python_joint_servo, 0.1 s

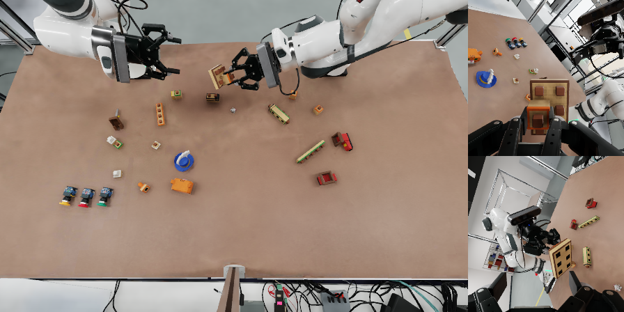R joints 22 -29 2 -150 87 116 -50, 330 -145 427, -4 96 -29, 40 -25 -88, 89. L joints 41 48 -96 -146 -5 191 9, 335 -4 339, 5 -91 -42, -63 -35 69, 32. Camera 826 28 928, -33 -2 -94, 0 100 -2
right.servo_j([0.383, -0.511, 0.040, -2.619, 1.519, 2.024, -0.870])
right.gripper.move(0.089)
left.servo_j([0.708, 0.831, -1.684, -2.556, -0.084, 3.342, 0.162])
left.gripper.move(0.032)

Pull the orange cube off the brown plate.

right.servo_j([0.437, -0.477, 0.070, -2.655, 1.728, 2.043, -1.055])
left.servo_j([0.780, 1.018, -1.729, -2.655, -0.021, 3.425, 0.198])
left.gripper.move(0.000)
